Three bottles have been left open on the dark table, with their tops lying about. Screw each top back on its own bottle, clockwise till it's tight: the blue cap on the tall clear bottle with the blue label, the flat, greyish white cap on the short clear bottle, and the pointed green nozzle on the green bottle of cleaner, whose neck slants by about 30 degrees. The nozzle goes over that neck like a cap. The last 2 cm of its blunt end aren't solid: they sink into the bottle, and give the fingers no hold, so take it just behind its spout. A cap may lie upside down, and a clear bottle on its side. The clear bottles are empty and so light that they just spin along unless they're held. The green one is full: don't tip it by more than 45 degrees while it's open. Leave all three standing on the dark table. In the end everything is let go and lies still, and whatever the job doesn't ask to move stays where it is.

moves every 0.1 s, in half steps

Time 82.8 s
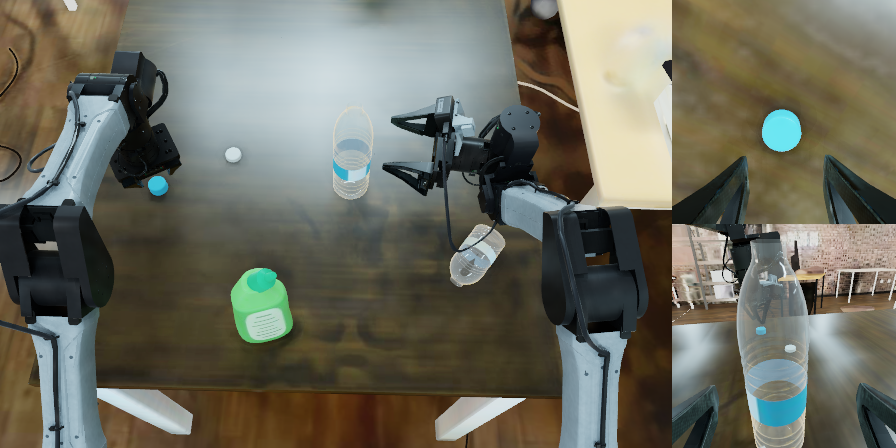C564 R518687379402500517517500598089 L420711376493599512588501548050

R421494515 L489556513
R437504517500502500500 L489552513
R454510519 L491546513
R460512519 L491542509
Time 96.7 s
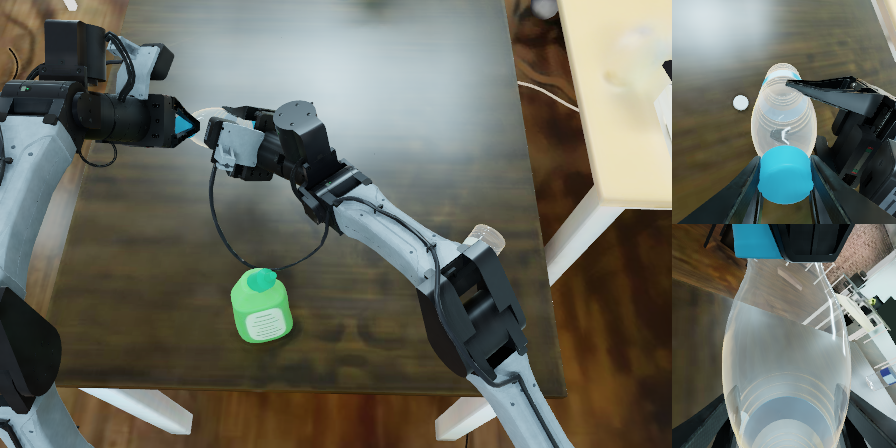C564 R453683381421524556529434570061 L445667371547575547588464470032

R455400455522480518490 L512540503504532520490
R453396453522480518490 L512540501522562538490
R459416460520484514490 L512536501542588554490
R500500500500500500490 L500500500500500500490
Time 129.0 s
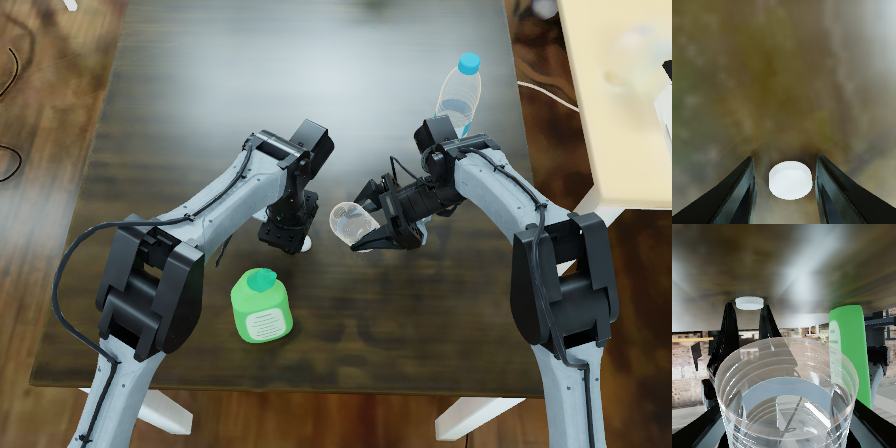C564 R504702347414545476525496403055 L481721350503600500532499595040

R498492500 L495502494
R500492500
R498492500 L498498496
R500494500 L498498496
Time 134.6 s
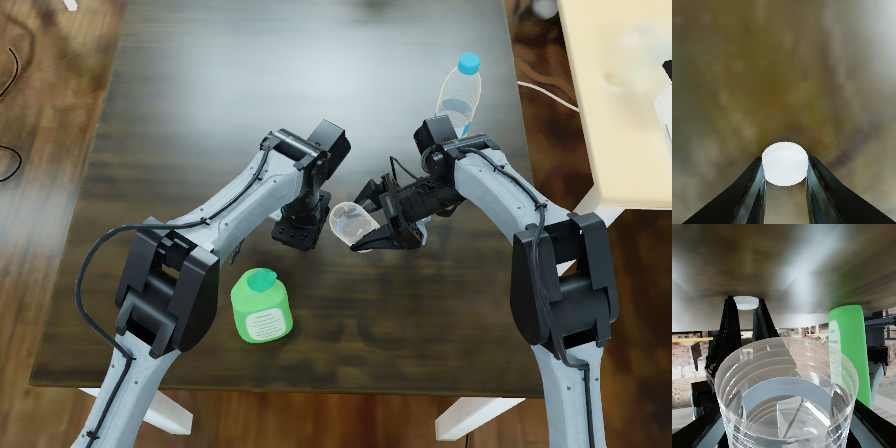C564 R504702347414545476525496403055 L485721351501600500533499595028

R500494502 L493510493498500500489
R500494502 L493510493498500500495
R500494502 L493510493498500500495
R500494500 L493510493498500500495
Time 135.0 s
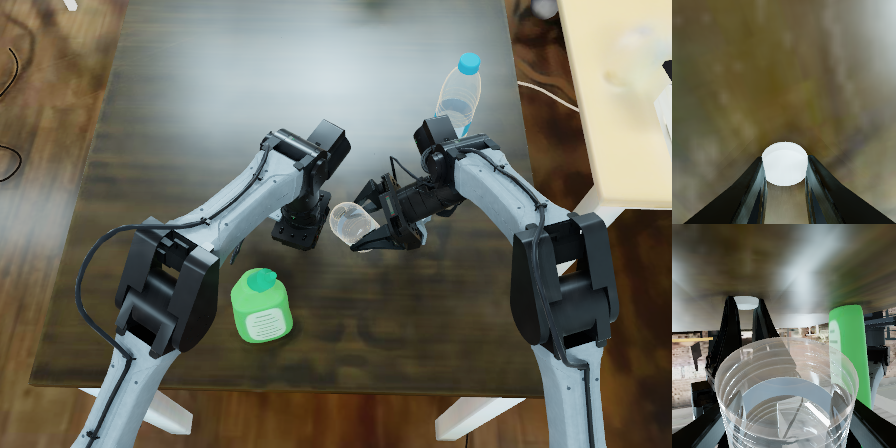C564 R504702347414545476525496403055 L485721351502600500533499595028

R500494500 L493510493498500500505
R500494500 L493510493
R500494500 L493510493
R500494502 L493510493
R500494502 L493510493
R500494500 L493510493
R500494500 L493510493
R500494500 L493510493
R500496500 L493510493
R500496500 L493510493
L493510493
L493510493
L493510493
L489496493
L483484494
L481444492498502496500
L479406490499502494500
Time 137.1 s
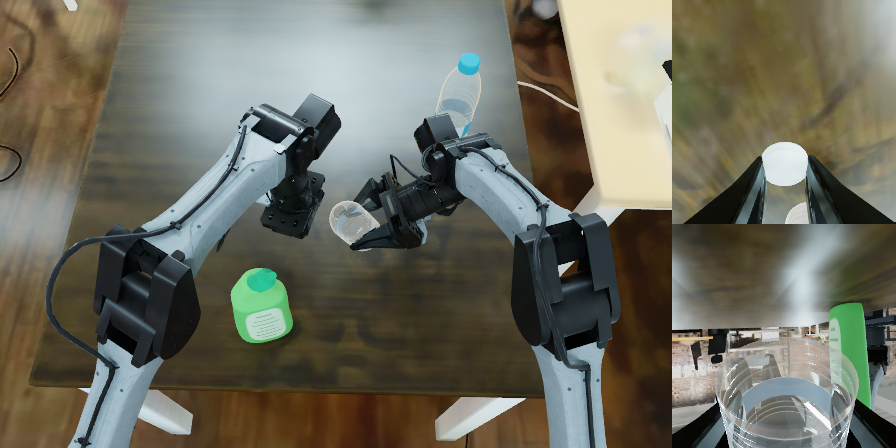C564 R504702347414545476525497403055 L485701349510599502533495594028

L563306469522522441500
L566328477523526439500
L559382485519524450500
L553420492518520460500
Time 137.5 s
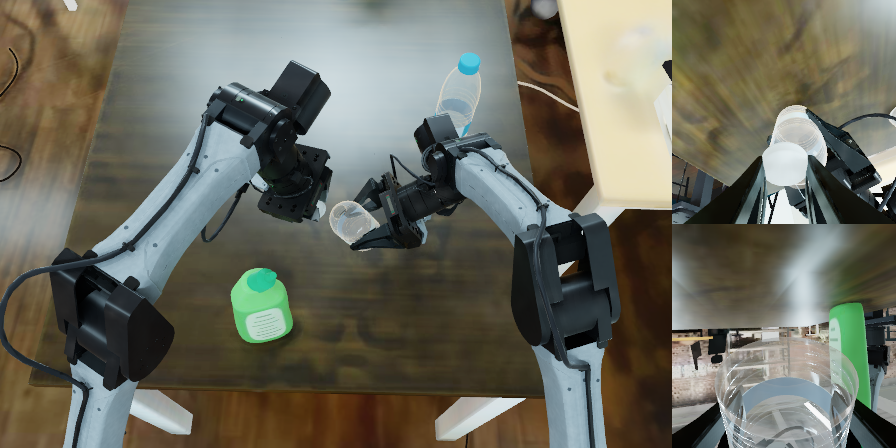C564 R504702347414545476525497403055 L492682346532594507537481591028

L540446498515516472500
L528458497512512481500
L520456498512510483500
L516458496512508485500
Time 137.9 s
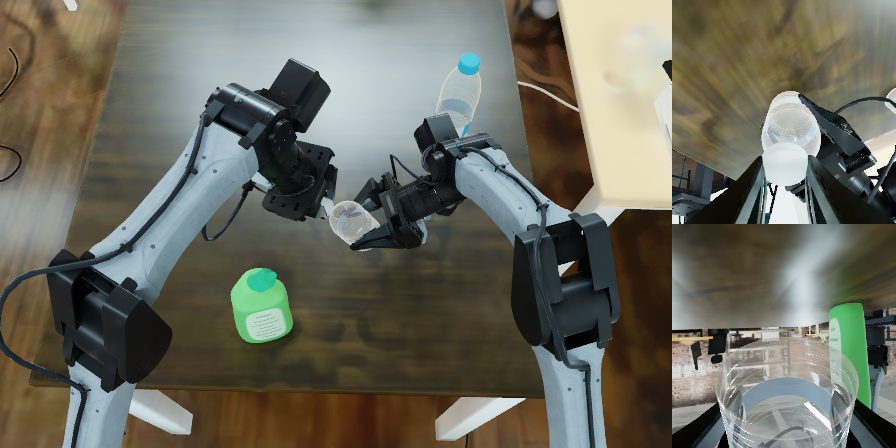C564 R504702347414545476525497403055 L495681346537593506539478589028

L516458498513506487500
L514458496513506487500
L514454498513506487500
L512454497513506487500
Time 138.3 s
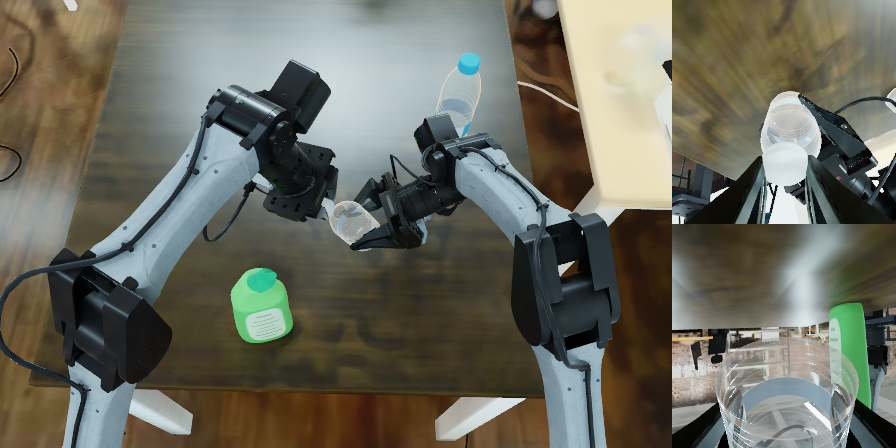C564 R504702347414545476525497403055 L495682346538592506539478589028

L512452497513506487500
L512452497513506489500
L512452497513506489500
L512452497513506489500
L512452497513506489500
L512452497513506489500
L512456497511506489500
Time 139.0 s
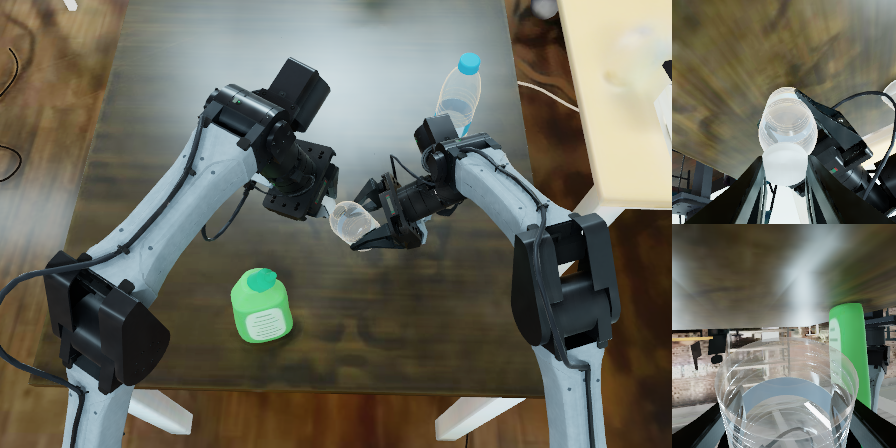C564 R504702347414545476525497403055 L496679345540591508540475588028

L510466497509504491500
L506486499503502494500
L504500502
L502506502
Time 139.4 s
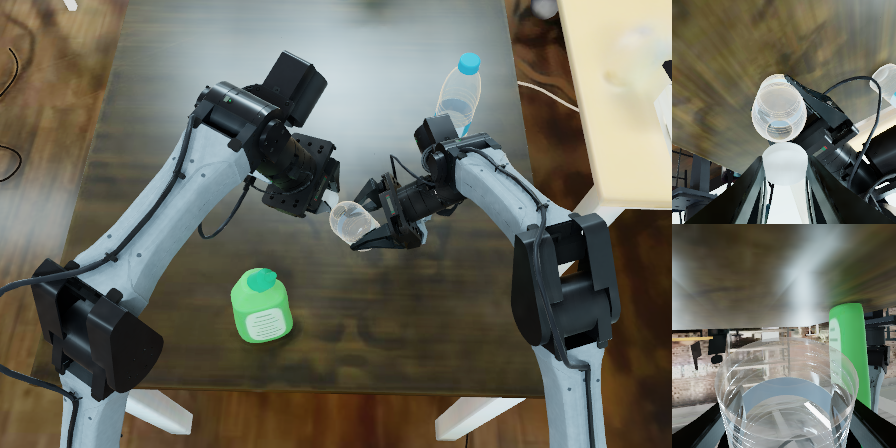C564 R504702347414545476525497403055 L496675345543590511540471587028

L502506502
L500506502
L500506502
L500506502
L500506502
L500506502
R500502500500500500490 L504510502496496500490
R502502498498500500490 L508512501492492501490
L517530504492492501490
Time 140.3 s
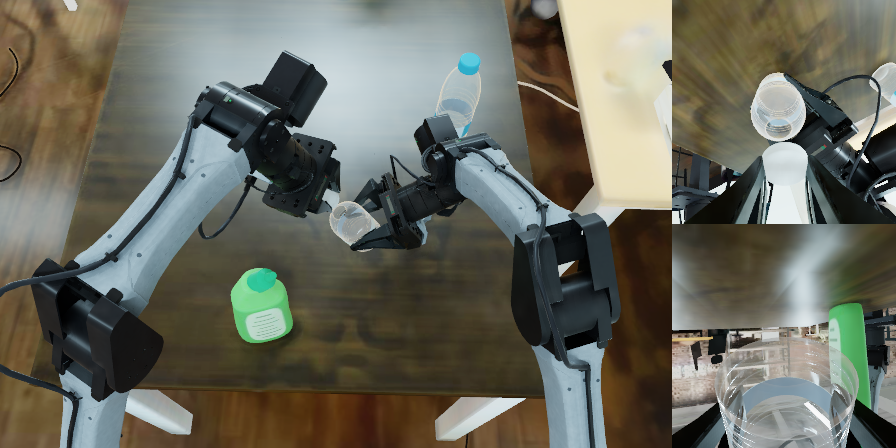C564 R504702347414545476525497403054 L497675345543590510539471587028

L525548505494492501490
L525556507494494501490
L523560508494496503490
L517548512496496502490
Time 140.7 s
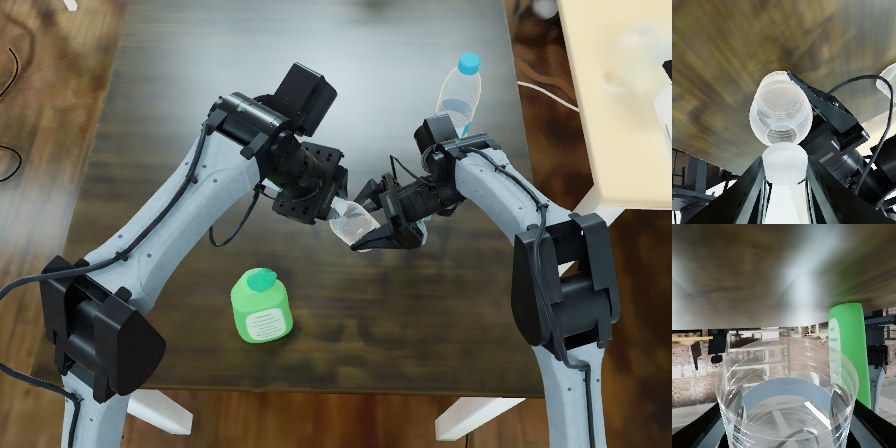C564 R504702347414544476525497403054 L500679345544589510538471588028

L518546514
R496490498498500504490 L513554509492496505490
R492478499501498508490 L509558505490496505490
R488470497501498512490 L506556501489496507490
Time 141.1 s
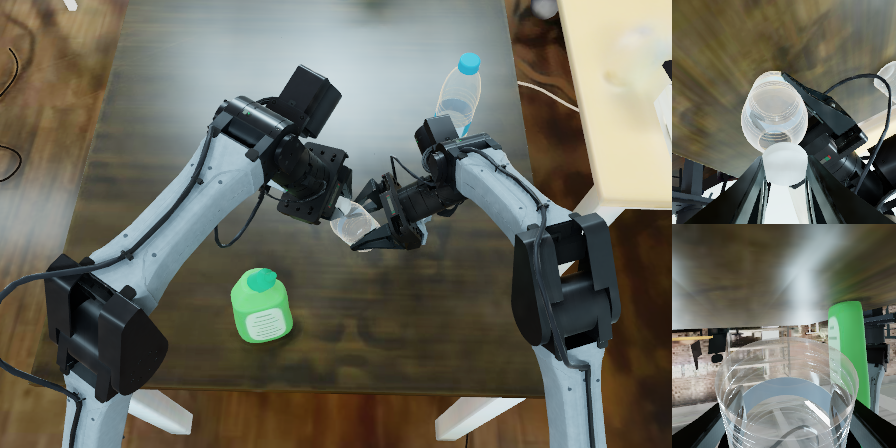C564 R504701346413544476525496403054 L501680345544589510538471588028

R484460498504498514490 L506556501489496507490
R482458498504496516490 L506550503509536511490
R482460498506496513490 L508550501530576513490
R482460498506496513490 L506550501544608517490
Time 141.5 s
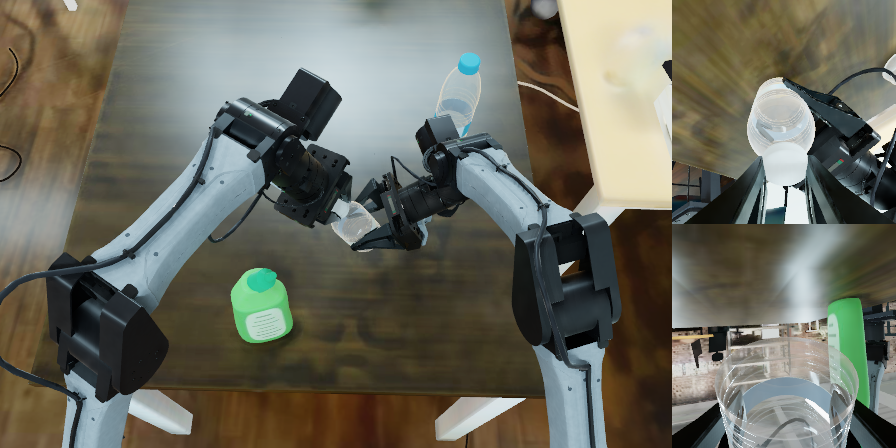C564 R504701346413543476525495403054 L500682345543590509554466577028

R482460500506496513490 L506548501552626518490
R482460500506496513490 L504542502558636518490
R482460500506496513490 L502542504560642517490
R482460500506496513490 L502542504562644519490
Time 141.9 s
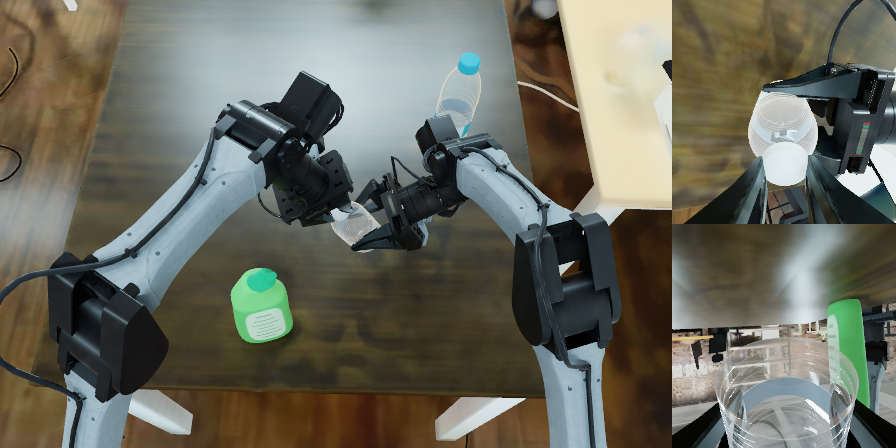C564 R504701346413543476525495403054 L500683344542590508588457519028

R480458500506496515490 L501540506562644519490
R482460500506496513490 L501540506562644519490
R482462500506498513490 L501540508564644517490
R484464500505498511490 L501538508564644517490
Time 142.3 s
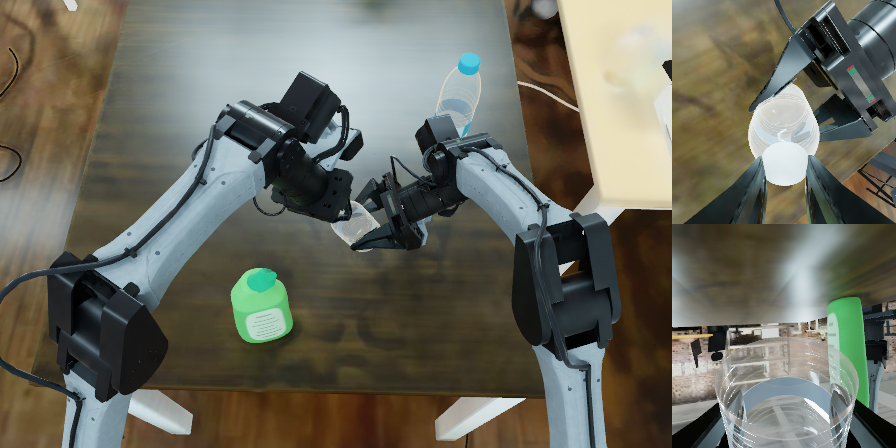C564 R504701346413543476525496403054 L500683344542590508579468447028

R484464500505498511490 L501538510564646519490
R484462498506498513490 L501536510564646519490
R484462498506498513490 L503536512564646519490
R484464498503498512490 L503536512564648519490
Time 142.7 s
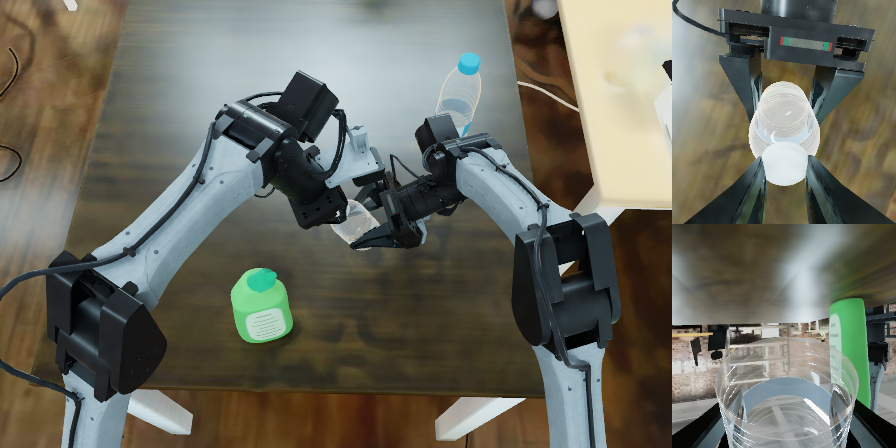C564 R504701347413542476525498403054 L499683345542590509528496404028

R485464496503498512490 L505536511564650519490
R485464496501498510490 L507536511566652519490
R487466495501498510490 L511536511566654519490
R489468493501498508490 L511538511567656521490
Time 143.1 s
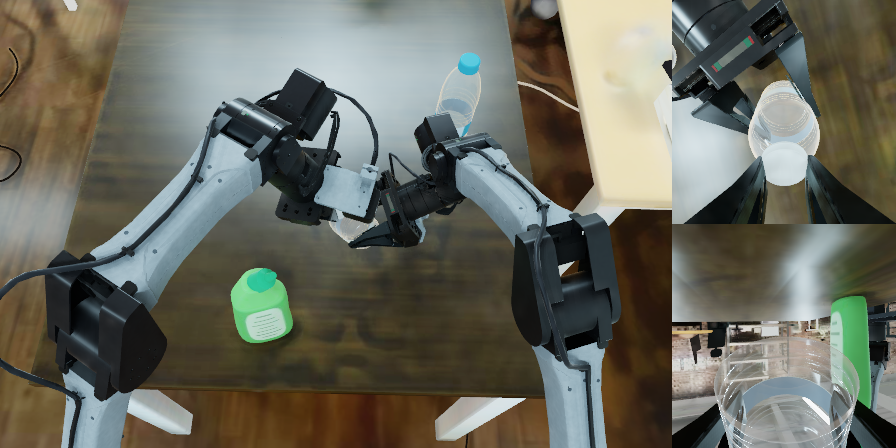C564 R503700347412542476525499403054 L499683345541591509472522407028

R500500500500500500490 L500500500500500500490
R500500500500500500490 L500500500500500500490
L500504498496492498490
L500504500
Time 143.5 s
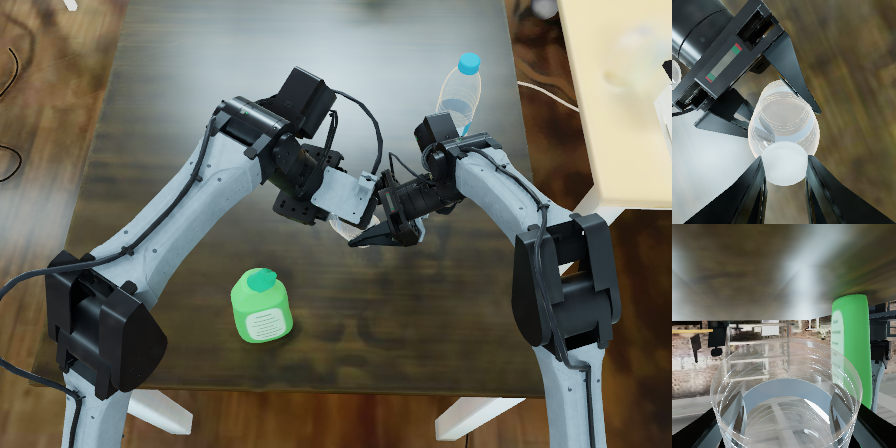C564 R503700347412541477525499403054 L499682346542590510461527412028

L500504500
L500504502
L500504502
R504510504502500496490 L496490500498498502490
R508520503499502494490 L490476501
R511528505499502490490 L490472501
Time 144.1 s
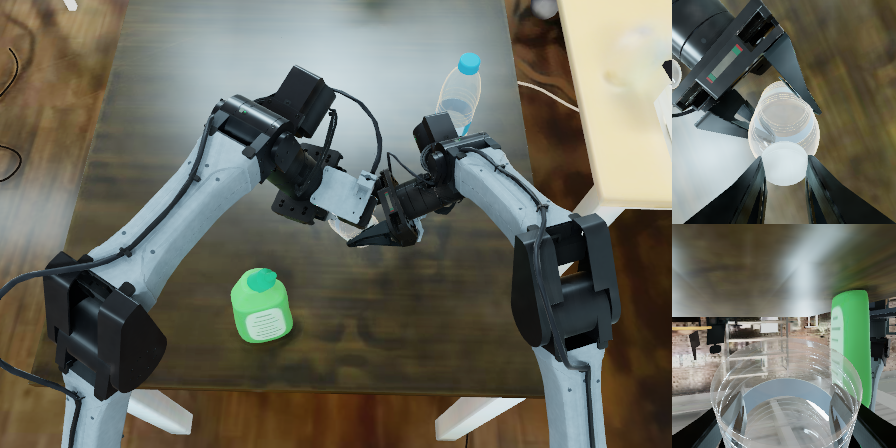C564 R502699347411540476526499403054 L498681345541591509461527412028

R519540506498504484490 L492474503500498500490
R523552508500504482490 L501482506516532502490
R523558508500504480490 L505486508533566506490
R523558508500504480490 L507486507547596509490
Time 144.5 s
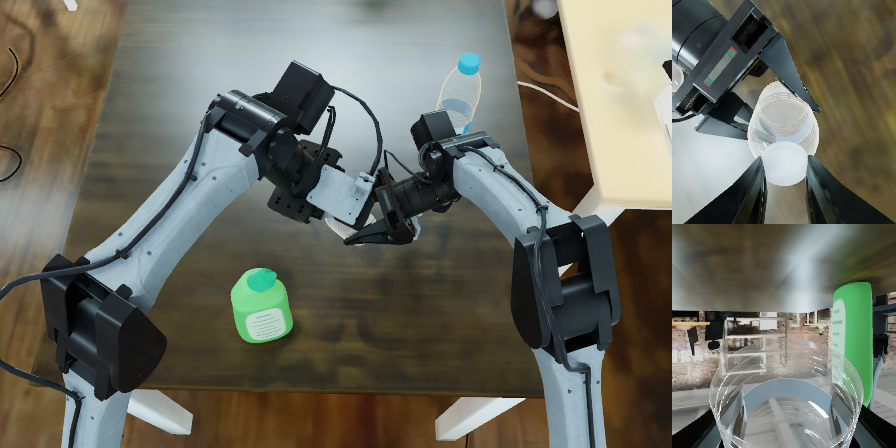C564 R501697347411538476526501404054 L497679345540591510456528415028

R525560505498504478490 L509486507558620512490
R500500500500500500490 L500500500500500500490
R500500500 L500500500500500500490
R502504502 L500502500496490498490
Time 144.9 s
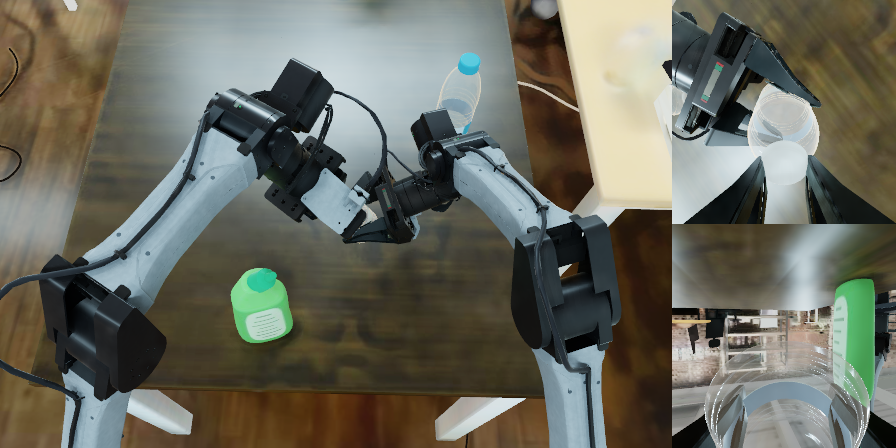C564 R501696347410537476526501403053 L497679345540591511440535428028

R507504505
R507504507
R507506507502502498538
R507506505502502498538
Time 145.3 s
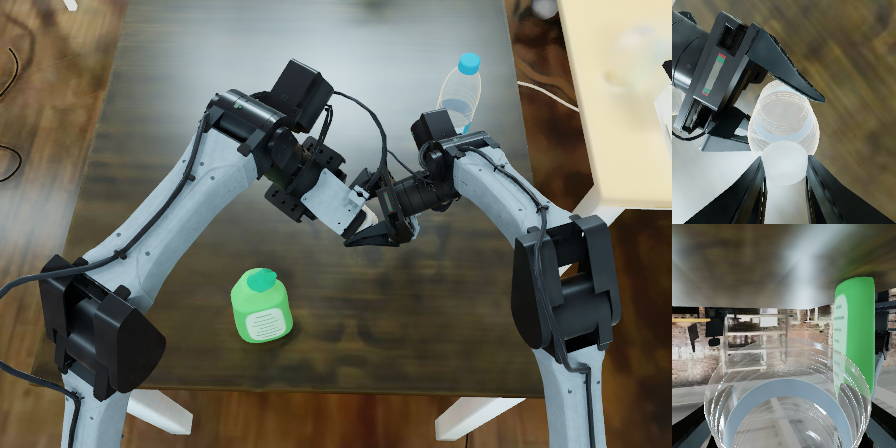C564 R501696347410536476526501404065 L497679345540591511440535428028

R507508507504502498524
R509510507503502494500
R509512507503502494500
R509514507503502492500
